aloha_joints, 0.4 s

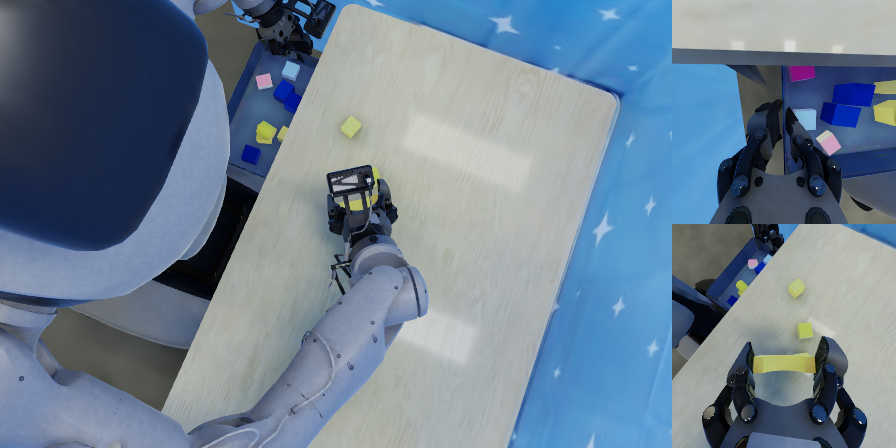R joints -16 -80 -14 -73 -46 -49 6, 254 153 97, -45 63 -63, 82 58 -1, 84. L joints 143 -83 -117 -93 75 -34 -6, 29 409 -63, 52 -12 -84, 0 -99 14, 2. Camera 308 -59 1103, -6 15 -99, 92 39 0
[2.487, -1.443, -2.033, -1.620, 1.306, -0.602, -0.102, 0.02, -0.280, -1.404, -0.251, -1.273, -0.811, -0.850, 0.112, 0.70]

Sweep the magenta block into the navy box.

[2.481, -1.431, -2.041, -1.606, 1.301, -0.609, -0.098, 0.00, -0.226, -1.457, -0.281, -1.030, -0.915, -0.968, -0.099, 0.37]
